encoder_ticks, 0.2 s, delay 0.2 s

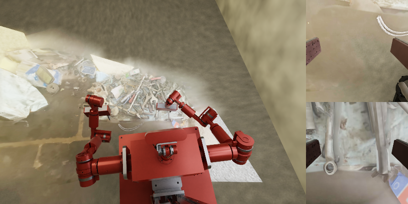R joints 152 -99 -139 -49 33 88 52, 462 -82 77, 21 5 -98, -15 -98 -9, 94. L joints -122 -87 104 -109 -15 142 -21, 385 410 222, -5 1 -100, -1 -100 -1, 94. Camera -113 49 1395, 45 -3 -89, -11 -99 -2
3774,919,463,1495,2424,3054,2635,94,663,1053,3231,805,1878,3660,1807,94

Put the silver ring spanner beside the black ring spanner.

3811,798,356,1649,2377,2908,2708,94,663,1053,3231,805,1878,3660,1807,94
